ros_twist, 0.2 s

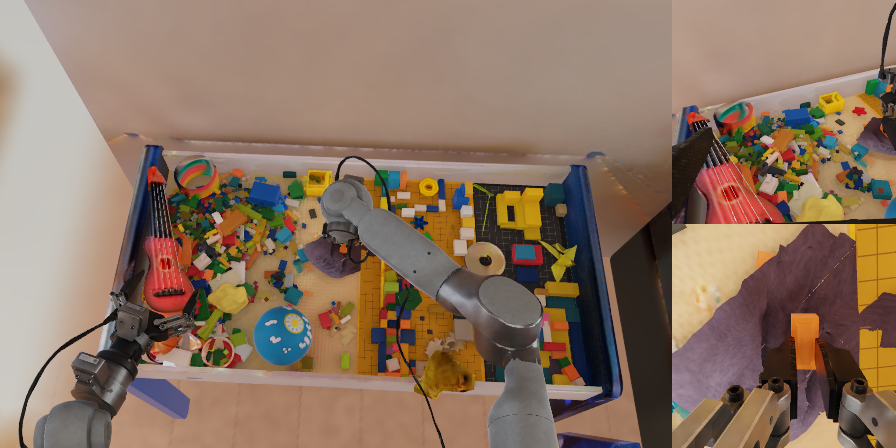R 625 30 29, 13 -2 -99, -11 -99 1, 15. L 423 332 300, 92 -25 -30, -27 -96 0, 100. Camera 68 43 1283, 44 1 -90, 5 -100 2

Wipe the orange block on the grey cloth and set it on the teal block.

right_twist: {linear: {x: -0.093, y: 0.064, z: 0.072}, angular: {x: 0.01, y: -0.01, z: 0.22}}
right_gripper: {position: 0.000}
left_twist: {linear: {x: 0.000, y: 0.000, z: 0.000}, angular: {x: 0.00, y: 0.00, z: 0.00}}
left_gripper: {position: 0.100}
